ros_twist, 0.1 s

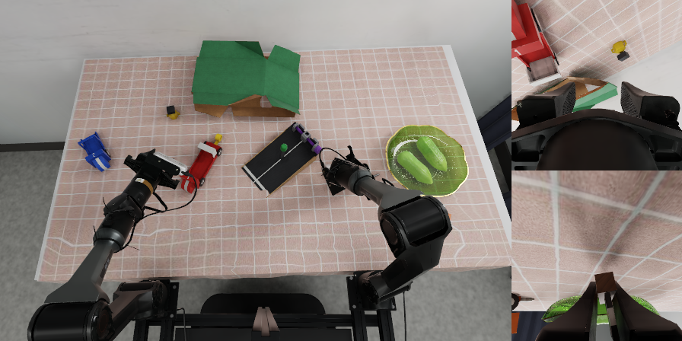R 306 -339 31, 19 -61 -77, 95 30 0, 11. L 353 263 140, 81 -14 -57, 40 84 37, 49. Camera -6 1 915, 37 0 -93, -4 -100 -2

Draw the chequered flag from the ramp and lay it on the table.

right_twist: {linear: {x: 0.004, y: -0.001, z: -0.033}, angular: {x: 0.00, y: 0.00, z: 0.00}}
right_gripper: {position: 0.000}
left_twist: {linear: {x: -0.141, y: -0.009, z: -0.068}, angular: {x: -0.44, y: -0.03, z: -0.14}}
left_gripper: {position: 0.050}
